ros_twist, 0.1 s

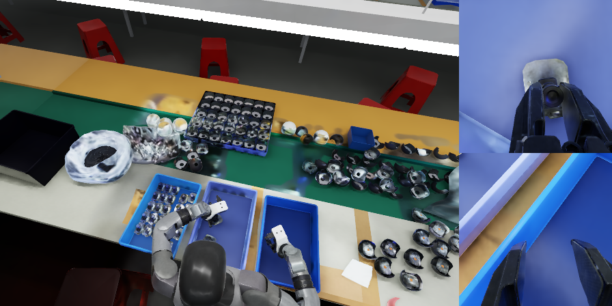R 221 -244 94, 61 32 -72, 46 -89 -1, 37. L 322 2 32, 14 -39 -91, -94 -35 0, 15. Camera -130 -46 1120, 62 0 -79, 5 -100 3

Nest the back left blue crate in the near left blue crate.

right_twist: {linear: {x: 0.001, y: -0.010, z: 0.004}, angular: {x: 0.00, y: 0.00, z: 0.00}}
right_gripper: {position: 0.038}
left_twist: {linear: {x: -0.001, y: 0.005, z: 0.032}, angular: {x: 0.00, y: 0.00, z: 0.00}}
left_gripper: {position: 0.000}
